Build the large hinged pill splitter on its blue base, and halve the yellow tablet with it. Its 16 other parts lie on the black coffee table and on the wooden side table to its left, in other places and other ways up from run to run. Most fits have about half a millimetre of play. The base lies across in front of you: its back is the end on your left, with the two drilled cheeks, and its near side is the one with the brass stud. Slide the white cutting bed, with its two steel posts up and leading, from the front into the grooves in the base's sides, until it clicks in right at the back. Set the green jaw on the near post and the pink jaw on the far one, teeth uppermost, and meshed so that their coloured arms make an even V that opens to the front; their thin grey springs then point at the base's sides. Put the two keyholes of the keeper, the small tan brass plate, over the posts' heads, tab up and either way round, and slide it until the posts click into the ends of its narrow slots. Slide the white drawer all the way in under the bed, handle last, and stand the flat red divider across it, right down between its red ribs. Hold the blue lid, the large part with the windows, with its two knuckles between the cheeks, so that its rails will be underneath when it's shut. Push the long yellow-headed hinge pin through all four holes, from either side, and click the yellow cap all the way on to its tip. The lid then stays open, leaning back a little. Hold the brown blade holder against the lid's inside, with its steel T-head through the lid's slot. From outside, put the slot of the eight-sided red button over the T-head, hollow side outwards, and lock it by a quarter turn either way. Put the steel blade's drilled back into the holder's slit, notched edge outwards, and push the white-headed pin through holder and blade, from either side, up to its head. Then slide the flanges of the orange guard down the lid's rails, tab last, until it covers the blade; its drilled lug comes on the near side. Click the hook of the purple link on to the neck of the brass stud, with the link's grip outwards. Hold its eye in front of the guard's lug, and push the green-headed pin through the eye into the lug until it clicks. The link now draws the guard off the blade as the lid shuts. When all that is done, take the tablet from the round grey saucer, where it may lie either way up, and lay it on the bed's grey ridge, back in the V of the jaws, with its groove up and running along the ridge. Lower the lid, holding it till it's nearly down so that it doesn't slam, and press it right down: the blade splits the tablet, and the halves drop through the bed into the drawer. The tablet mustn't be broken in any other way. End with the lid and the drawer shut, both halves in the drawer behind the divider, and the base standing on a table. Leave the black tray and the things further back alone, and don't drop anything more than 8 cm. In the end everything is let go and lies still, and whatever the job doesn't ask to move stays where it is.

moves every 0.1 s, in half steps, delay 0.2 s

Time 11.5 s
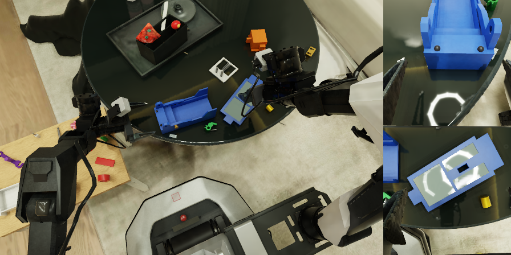C570 R549651334479582553593500537100 L470673320589534532534499406099

hold
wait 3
R493512521500494500500 L505482498510500511500
R486526542498486499500 L508462497520498524500
R476554573495478498500 L507438484533500543500
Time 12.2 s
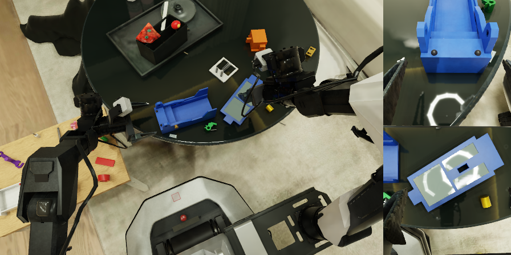C570 R549651335478582553592499538100 L471673320588534532533501406099

R472574593491472496500 L504430471542502558500
R470586603490470493500 L497438453540506564500
R472588603490470493500 L490452443539508565500
R469586600489472495500 L480474432532510567500
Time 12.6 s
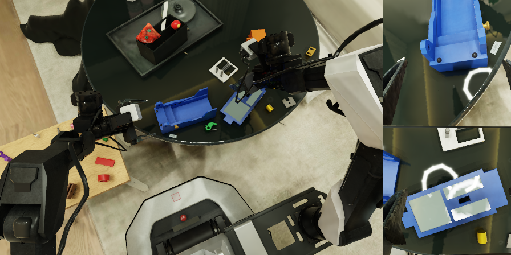C570 R543658350470583547583499555100 L471664317573553542526536410099

R470584596489474495500 L473486422526514569500
R477570562493486497500 L467496416522518569500
R482556531 L460504412519520570500
R491534505 L453512409515522570500
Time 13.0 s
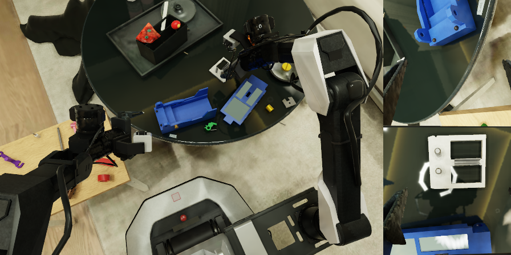C570 R537672368465586537571499571100 L466659304545572552492562422099

R497510503 L450516406512522571500
L445518403508524571500
L442520398503526571500
L436520397497524571500
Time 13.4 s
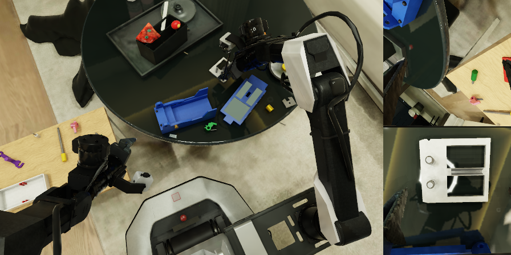C570 R536678371465587534570500571100 L455661286512581557447554434099

L435518395494524572500
L448514416495520557500
L461512435493514541500
L479506469496506520500
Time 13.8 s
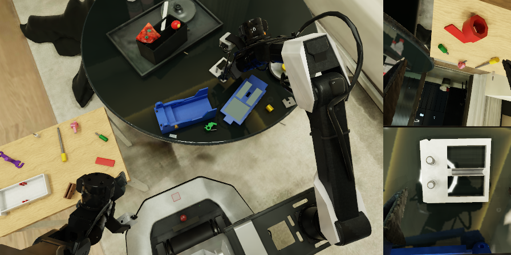C570 R536678370465587534570500571100 L442665267480580557417517447099

L496502489
hold
hold
hold
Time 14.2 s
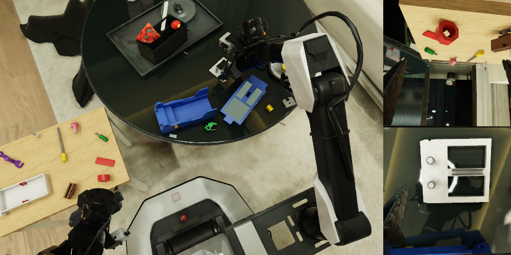C570 R536678370465587534570500571100 L439666261473578556413505450099

hold
R498504504
R496508505
R492512508
R495514502
R497516501
R496514505
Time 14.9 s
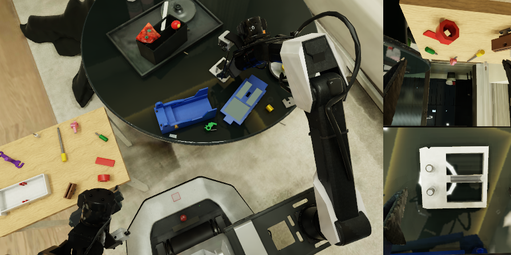C570 R534678372464586536570500571100 L439666261473578556413505450099

R493514506
R497512503
R497514503
R496514505
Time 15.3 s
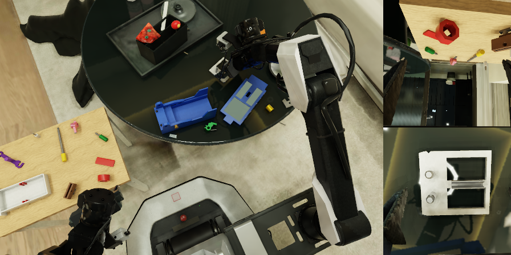C570 R533680373464586535570500571100 L439666261473578556413505450099

R495516507500500500500
R497514503
R498514504
R498514504502500501500
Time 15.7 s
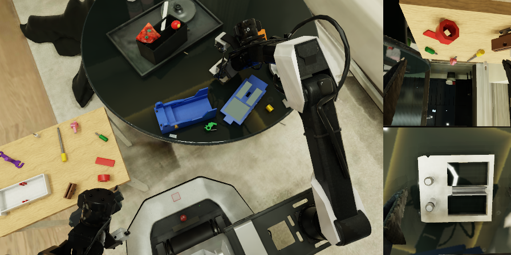C570 R532682374464586535570500571100 L439666261473578556413505450099

R497516501
R498520499
R499516497
R502512496
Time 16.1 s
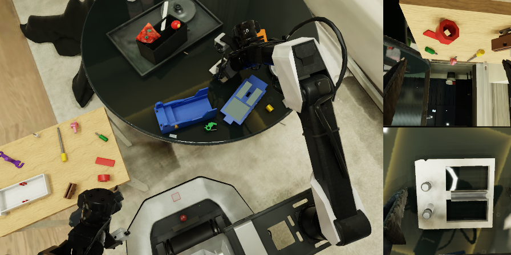C570 R532683375464586537570500571100 L439666261473578556413505450099

R501506498
R501504498
R501504498
R501504498
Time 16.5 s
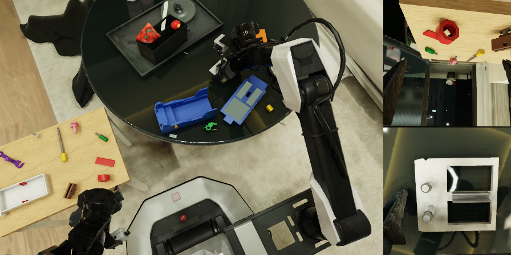C570 R531685375464586536570500571100 L439666261473578556413505450099

R501504498
R501504498
R501504498
R501504498
R501504498
R501504498
hold
R500500500
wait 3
R500500500500500500468
R500500500500500500468
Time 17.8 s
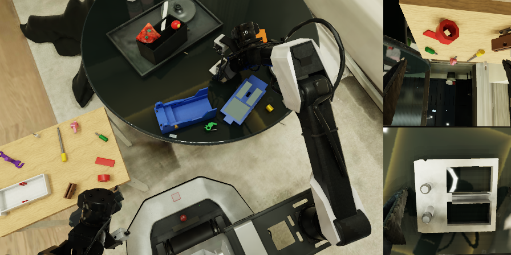C570 R531685375464586537570500571100 L439666261473578556413505450099

R500500500500500500481
R500500500500500500488
R498500499500500500488
R500500500500500500488
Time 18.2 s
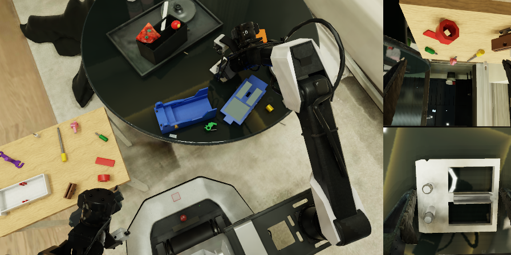C570 R532685375464586537571499571081 L439666261473578556413505450099

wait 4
R500486500
R500474500
R500460500498514499490
R499446506496530498490
R499448506495548496490
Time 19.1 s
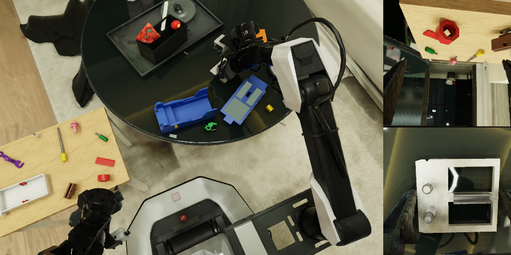C570 R532684374465587535572501569081 L439666261473578556413505450099

R499450513497560497490
R499466508502566496490
R500480504502568496490
R500488500505568498490
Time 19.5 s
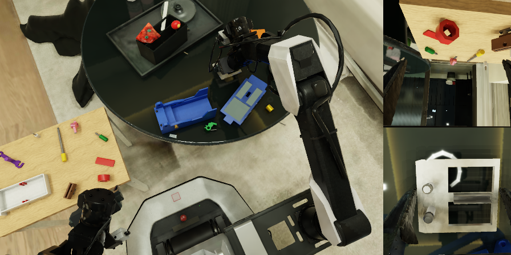C570 R534679374487591540596501529081 L439666261473578556413505450099

R499490506512568497490
R500504504516562498490
R499516502516556498490
R497524501509532500490
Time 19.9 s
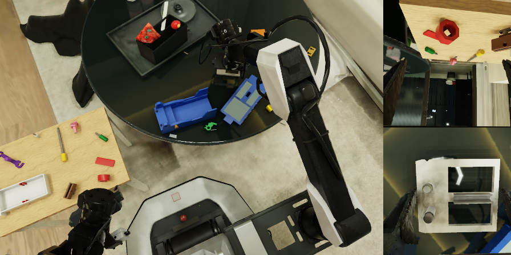C570 R535678373509589545599499484081 L439666261473578556413505450099

R494528504504508500490
R497514507
R501498507
R499492506
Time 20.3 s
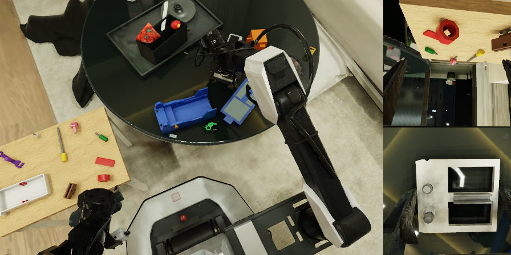C570 R535684372519587546594498465081 L439666261473578556413505450099

R499490506
R499490506
R501488507
R499492506
R500494504
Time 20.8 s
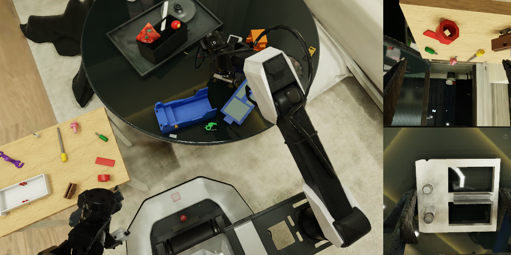C570 R535684372519587546594498465082 L439666261473578556413505450099

R499496502
R498496504
R499496502
hold
hold
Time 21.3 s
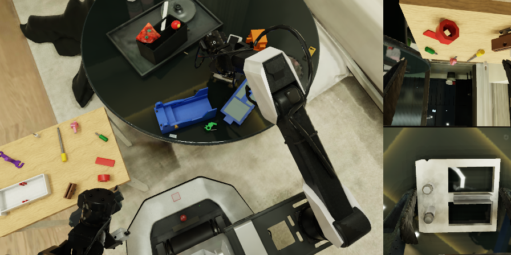C570 R535684373519587547594499465082 L439666261473578556413505450099

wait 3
R504504502
R507510505
R505508504
R503512503
R501512503500498500490
R500516504
R503518503
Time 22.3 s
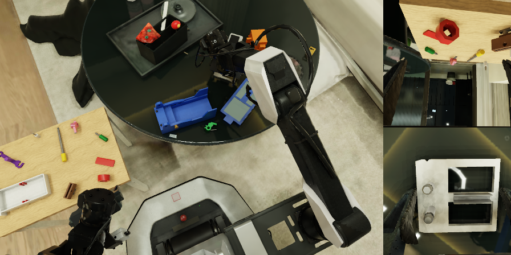C570 R535684374518586548594500465082 L439666261473578556413505450099

R504516500
R500500500
R500500500500500500490
hold
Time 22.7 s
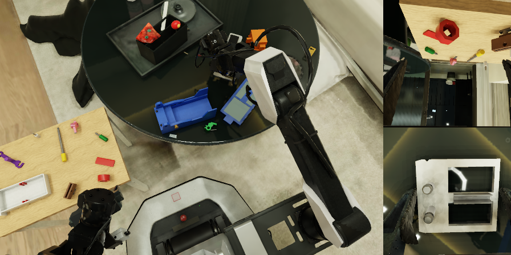C570 R535684375518586548594500465082 L439666261473578556413505450099

R500504500
R501502498
R501500498
hold
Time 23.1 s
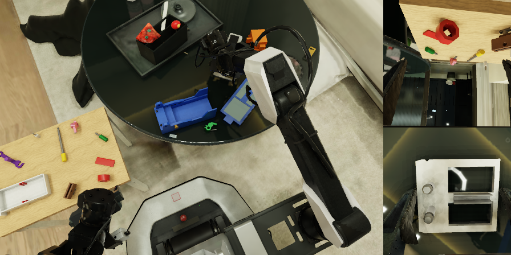C570 R535684375518586548594500465082 L439666261473578556413505450099

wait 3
R500502500500500500514
R500502500500500500512
R500500500500500500508
hold
hold
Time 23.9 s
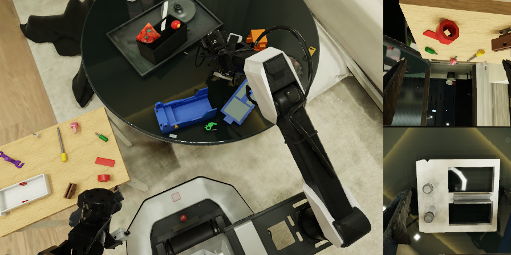C570 R535684375518586548594500465092 L439666261473578556413505450099

hold
R496486494
R491472490
R492462488
R492458488
R493460486
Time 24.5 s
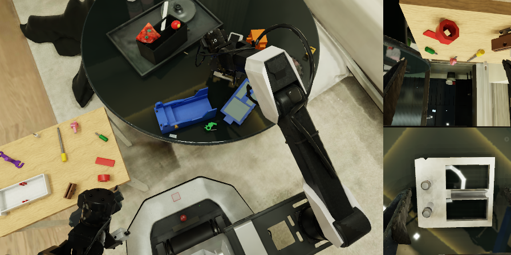C570 R535682374518586548594500465092 L439666261473578556413505450099

R493460486
R495474491
R497488497
hold
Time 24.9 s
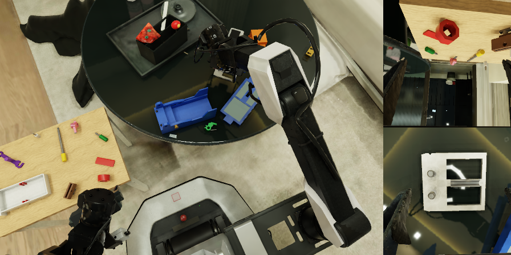C570 R534675372518586548594500465092 L439666261473578556413505450099

hold
hold
R504490500495484498460
R509478504488468497460
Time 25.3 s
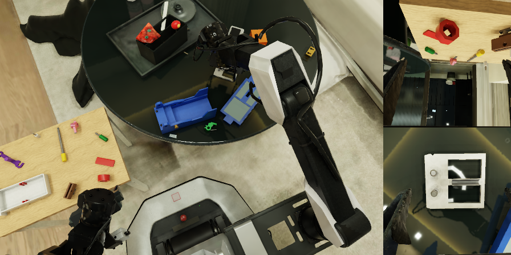C570 R534673372518585549594501465092 L439666261473578556413505450099

R514470502483448499460
R523462508482434501467
R524466506486430502480
R522474505489428504493
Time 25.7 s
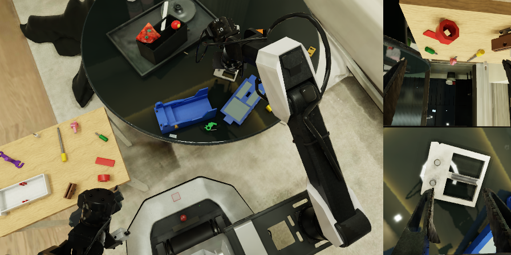C570 R534671371506590542600495497040 L439666261473578556413505450099

R521488503495426507500
R521498503499426508500
R523508502504428511500
R521516503508428512500
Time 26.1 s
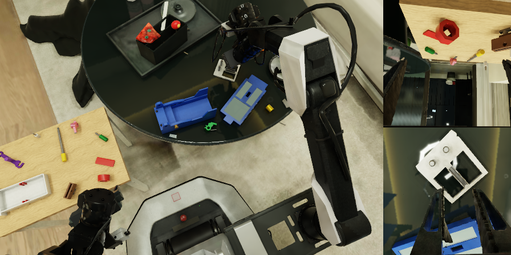C570 R537668370481593532585499552027 L439666261473578556413505450099

R522528505513432515500
R519536506515436515500
R508540508509462509500
R492540508503488503500
